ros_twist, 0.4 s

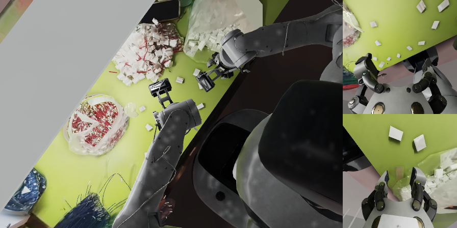R 282 -212 30, 6 13 -99, 94 -35 1, 60. L 331 25 140, 12 -8 -99, -56 -83 0, 121. Camera 296 98 1210, 4 -6 -100, -84 -54 0

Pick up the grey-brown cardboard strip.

right_twist: {linear: {x: -0.003, y: 0.000, z: -0.001}, angular: {x: 0.00, y: 0.00, z: 0.00}}
right_gripper: {position: 0.060}
left_twist: {linear: {x: -0.003, y: 0.000, z: -0.001}, angular: {x: 0.00, y: 0.00, z: 0.00}}
left_gripper: {position: 0.121}
